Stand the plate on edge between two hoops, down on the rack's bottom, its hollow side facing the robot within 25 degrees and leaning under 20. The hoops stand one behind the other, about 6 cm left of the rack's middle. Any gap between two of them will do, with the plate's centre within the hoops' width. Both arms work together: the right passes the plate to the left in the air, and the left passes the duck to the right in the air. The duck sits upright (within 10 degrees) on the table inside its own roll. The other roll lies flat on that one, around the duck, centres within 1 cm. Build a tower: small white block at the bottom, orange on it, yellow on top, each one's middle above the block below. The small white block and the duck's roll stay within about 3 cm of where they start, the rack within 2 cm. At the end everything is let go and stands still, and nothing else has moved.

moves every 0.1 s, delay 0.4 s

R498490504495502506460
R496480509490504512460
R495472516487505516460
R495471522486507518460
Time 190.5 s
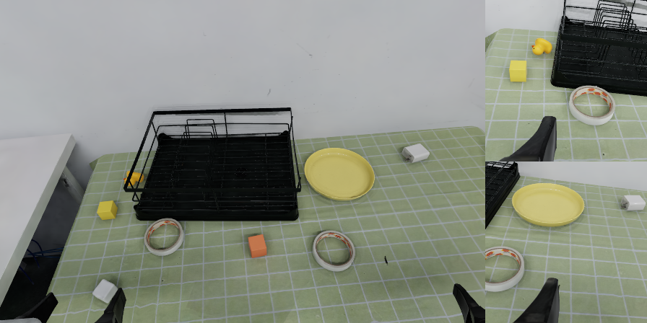C547 R584612293493537593598487512100 L439611290502534594600492501100

R495476528485508518469
R495481532484509518486
R495486536485509517500
R495490539485509516500
R495496541486509515500
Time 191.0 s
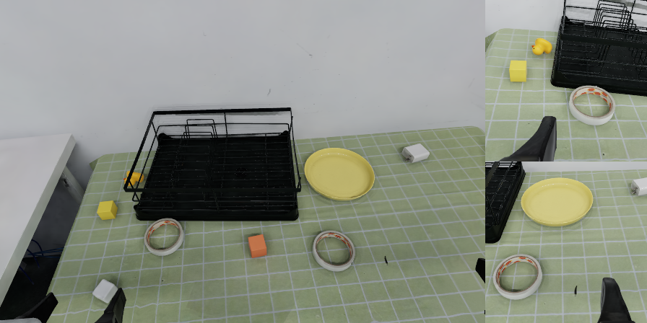C547 R582603299490551585600507507025 L439611290502534594600492501100

R494500541486509515500
R494505541487509514500
R495508540487509513500
R495513540487509512500
R496518540487509511500
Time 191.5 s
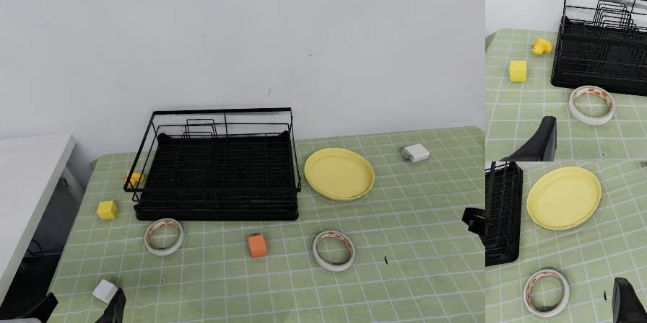C547 R580599315488566574596528491023 L439611290502534594600492501100

R496519538488508511500
R496521536489508510500
R496523535489508510500
R498524533490509509500
R499527532490509509500
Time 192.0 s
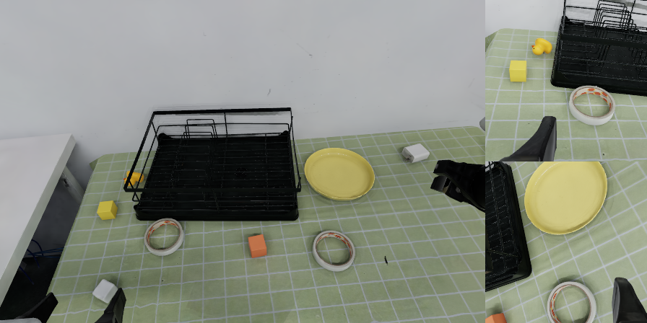C547 R577606331485577562588539473023 L439611290502534594600492501100

R499530531490509509500
R499530529490509508500
R499533527490509508500
R499534525490509508500
R499534523491509507500
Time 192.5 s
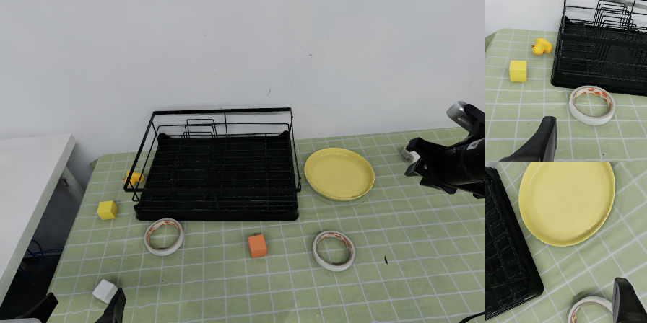C547 R576617345482583552579544458023 L439611290502534594600492501100

R499536521491509507500
R500537520491509506500
R500535518491508506500
R501524512494506504500
R501520509495505504500
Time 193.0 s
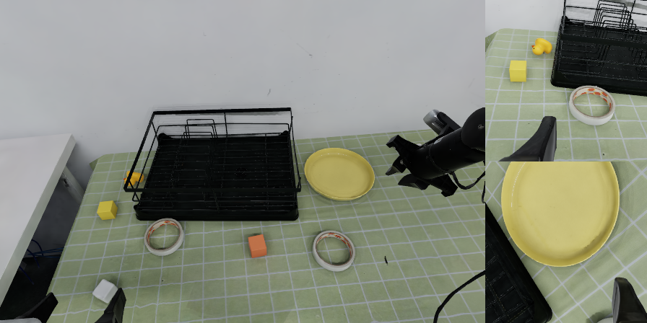C547 R574631355480588543570544443023 L439611290502534594600492501100

R501519507496504504500
R501518507496504503500
R501517505496504503500
R501514505496503502500
R501511505497503502500
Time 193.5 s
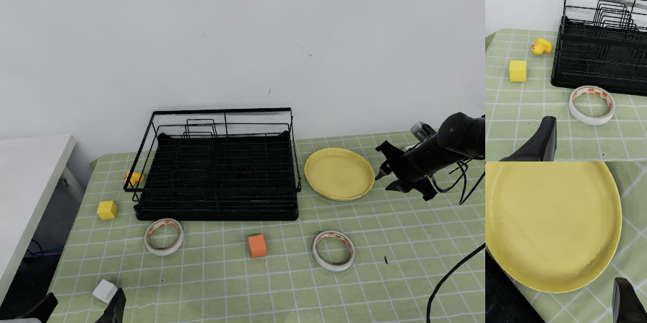C547 R574642360478590538563542434023 L439611290502534594600492501100

R501510504497503502500
R501510503497502502500
R501510503497502502500
R501509502497502502500
R501506501498502502500
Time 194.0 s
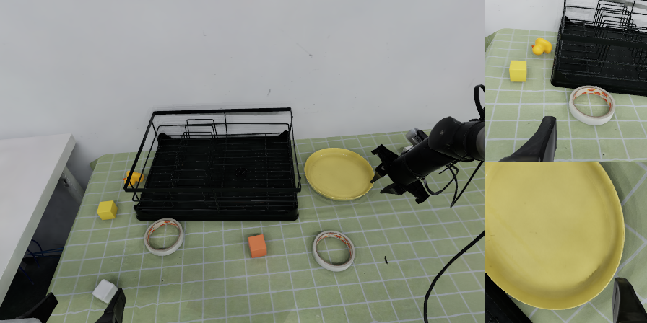C547 R573647362478591535559541431023 L439611290502534594600492501100

R501504500
R502502500
R502502500
R502502500
R502502500
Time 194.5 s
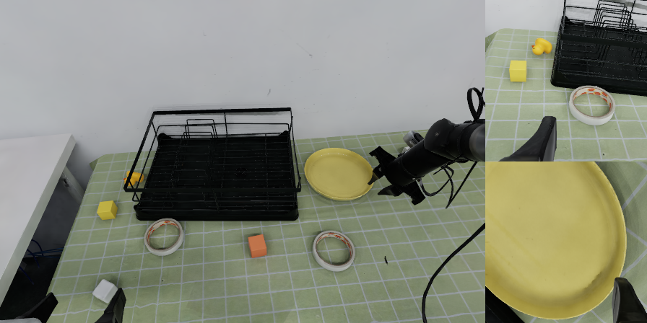C547 R573650363477591533558541429023 L439611290502534594600492501100

R501502499
hold
hold
hold
R498510504
R497518507
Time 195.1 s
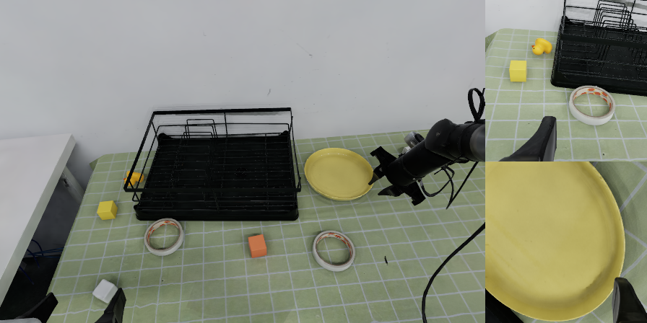C547 R573650363477591533557540428023 L439611290502534594600492501100

R496522509
R497515507
R496511508
R495508508503499499500
R495508508503499498500
R495508507
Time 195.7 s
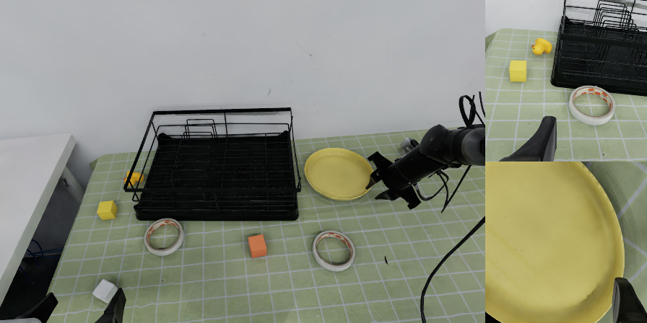C547 R573657363476592531556539427023 L439611290502534594600492501100

R495507507
R495507507
R495507506
R496506506
R497503505
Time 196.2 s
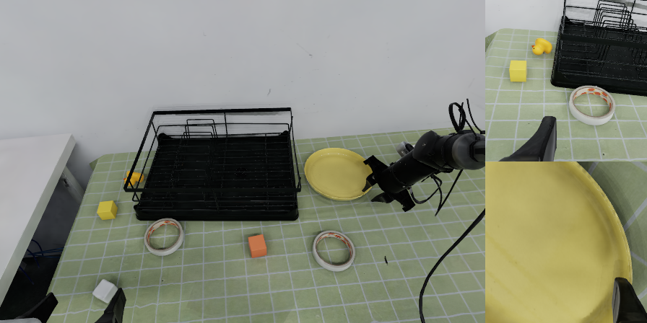C547 R572661365477592532556539427023 L439611290502534594600492501100

R497500504
R498499504
R498499503
R498499503
R497499503
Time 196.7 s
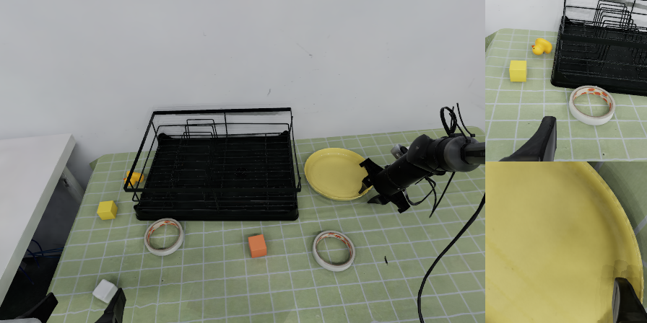C547 R571664366477592532557539428023 L439611290502534594600492501100

R498499502
hold
hold
hold
hold
hold
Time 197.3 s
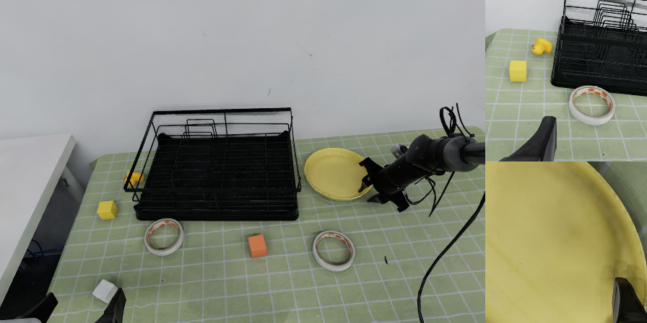C547 R571663367477592533557540428023 L439611290502534594600492501100

hold
hold
R500500500500500500478 L504487503499503502460
R500500500500500500478 L508474507497505503460
R500500500500500500491 L511463511497507504460
L513458514497508505468
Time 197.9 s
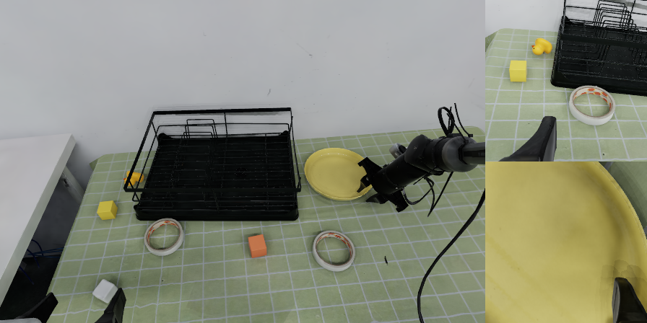C547 R571663367477592533557540428023 L439611290502534594600492501100

L514461517497508504481
L515463519497508504494
R500479499 L519461526496510505500
R500457498 L523458533496511506500
R498447495504501499497 L524462534496510506500
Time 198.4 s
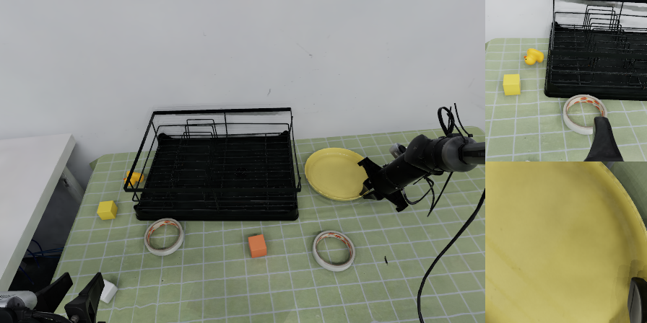C547 R571663367477592533557540428004 L442599294507539592600497493035

R498443496509501498497 L522468532497509506500
R496448493515502497497 L521475531497507505500
R494453489519502496497 L521478531497507504500
R493456487523503495497 L523481531497507504500
R492455488526503494497 L524483531497507504500
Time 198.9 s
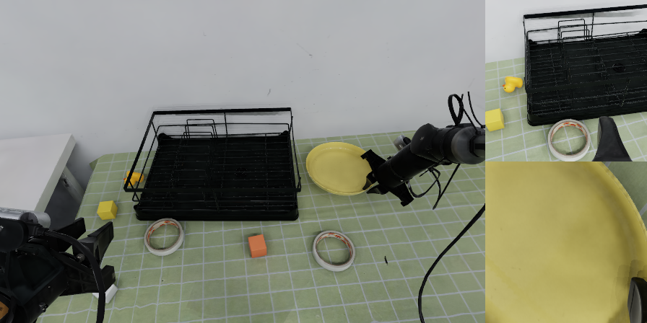C547 R571651365478591535556541428004 L450584305517545588598505479035

R489455489528502495497 L526486532498508504500
R487454489528501496497 L526487532498508505500
R483456489528499496497 L527489532498508506500
R479457489528498497497 L529491532498507504500
R473461491527496498497 L530494531498507504500
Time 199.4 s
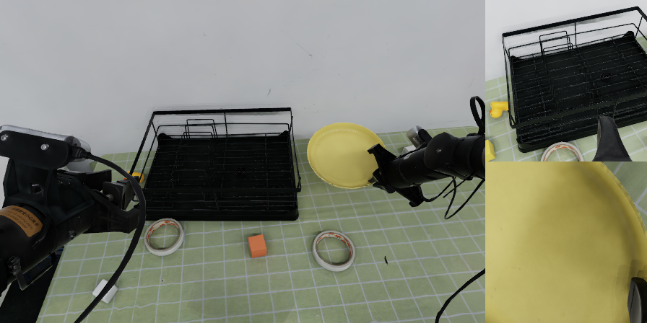C547 R567636358485580558559555441004 L458576318522550584595508470035

R469463492526495498497 L530497531498507505500
R465467495525494499497 L531497530499507505500
R463470496524493500497 L531499530499507505500
R462474500522493500497 L532502529499508505500
R460478502521493501497 L532504528499508505500
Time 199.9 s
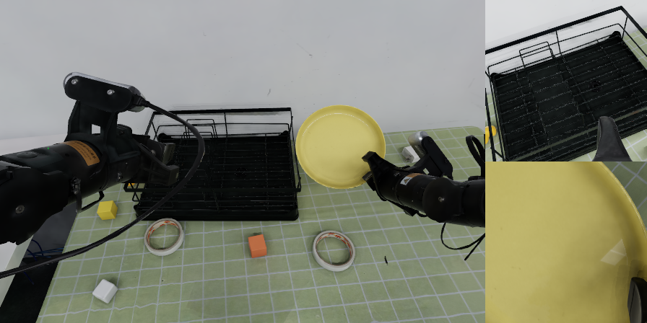C547 R557624351484558580565567464004 L469575332527556579591512460035

R459483506519494501497 L533506526500507505500
R462485507517495502497 L532507523499506503500
R467486508515496503497 L528506519499505502500
R473484509514497503497 L523504516500504502500
R482484508511499503497 L516501511500503502500
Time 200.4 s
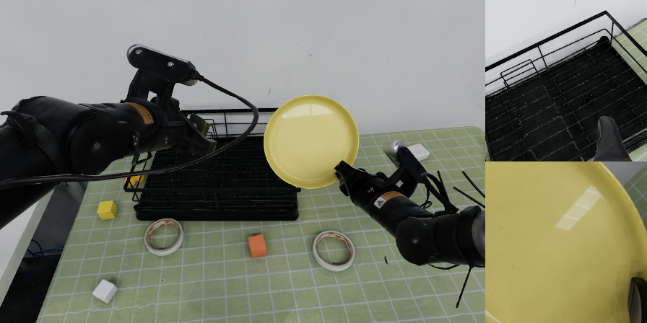C547 R541618350474536590569572491004 L481578344531559574585518451035

R490486506508500503497 L513502509500503501500
R496487505505501503497 L510503509
R499489504504501503497 L509503509
R499489504504501502497 L510503508
R499489504504500502497 L510501508
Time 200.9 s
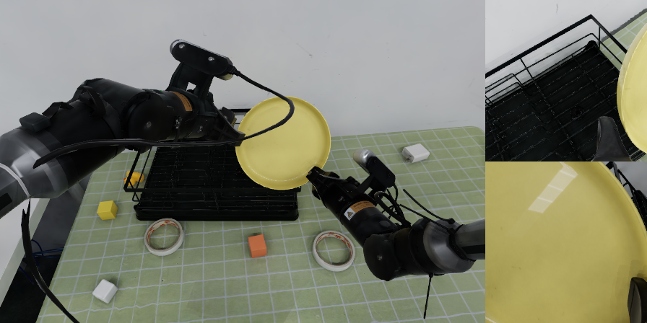C547 R530617351469525592569573503004 L489581350532562572582519447035

R499489504504500502497 L510499508502501499500
R499491503503500502497 L510498509
R499493502502500502497 L509497509
R499495501 L508496507
R500497501 L506495504
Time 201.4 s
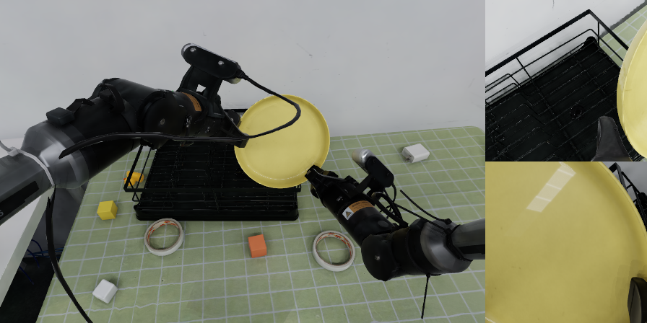C547 R530616352469523592568573504004 L491584352532563570581520445035

R500498500 L505494503
L505494503
L505494503
L505494503
L504495502
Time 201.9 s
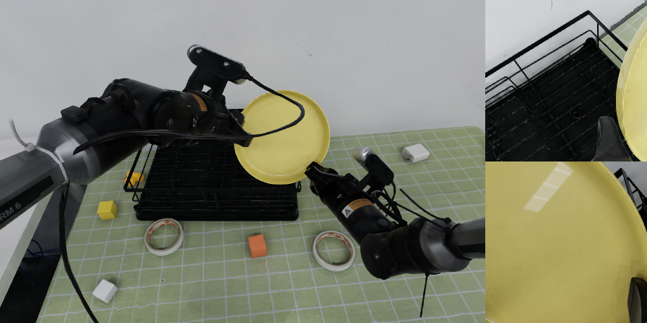C547 R530615352469522593567574505004 L492585354532563570581520445035

L503497502
L501499501
hold
hold
hold
